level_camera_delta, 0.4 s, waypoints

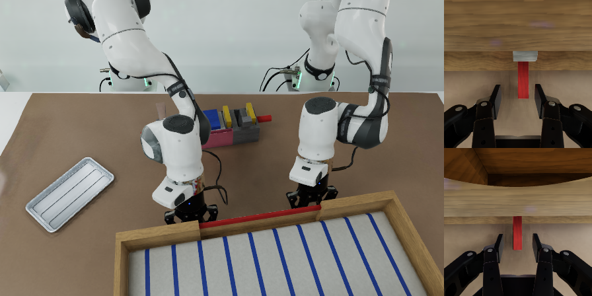R -73 821 319, 7 91 -40, -99 0 -16, 46. L 251 820 376, 7 92 -39, -99 1 -16, 45. Camera 860, 0 80 60, 100 0 0

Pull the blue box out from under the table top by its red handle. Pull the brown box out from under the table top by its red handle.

R501503497500499500499 L499503495500500500499
